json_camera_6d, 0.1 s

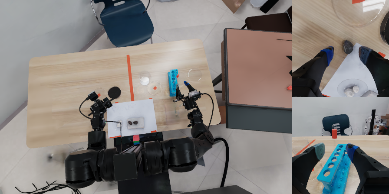R 200 -78 923, -35 -92 16, 92 -31 22, 41. L -264 60 1002, -15 4 99, 81 -57 15, 46. Camera 1015, 0 -23 -97
{"right": {"position": [0.200, -0.078, 0.923], "rotation": [0.153, -0.221, -0.963, 0.925, -0.311, 0.219], "gripper": 0.041}, "left": {"position": [-0.264, 0.060, 1.002], "rotation": [-0.572, -0.818, -0.057, 0.806, -0.573, 0.148], "gripper": 0.046}}

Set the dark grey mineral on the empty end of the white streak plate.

{"right": {"position": [0.200, -0.078, 0.923], "rotation": [0.154, -0.220, -0.963, 0.925, -0.312, 0.219], "gripper": 0.042}, "left": {"position": [-0.263, 0.061, 1.008], "rotation": [-0.571, -0.819, -0.058, 0.807, -0.573, 0.141], "gripper": 0.046}}
